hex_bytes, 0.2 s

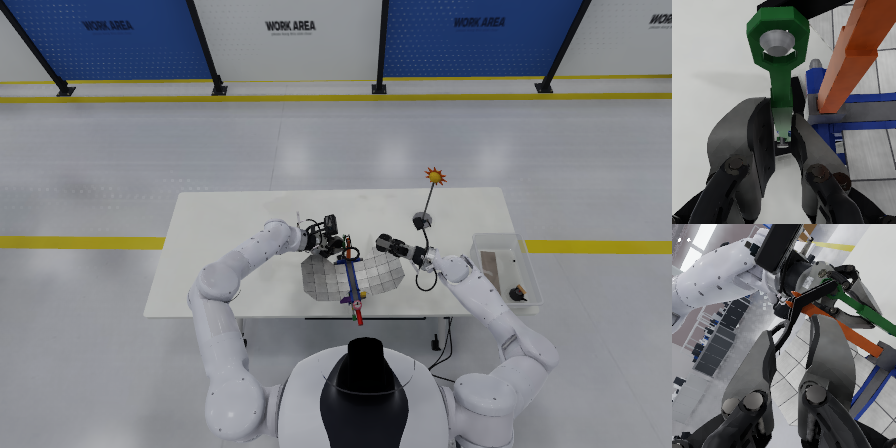R 110 1017 601, -93 -12 35, 12 80 59, 22. L -13 1126 641, 85 51 12, 13 0 -99, 10. Camera 1335, -2 84 55, 100 3 0

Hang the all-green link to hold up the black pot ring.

800800800800800800CEF8217F37DF7E580C7DCFFF
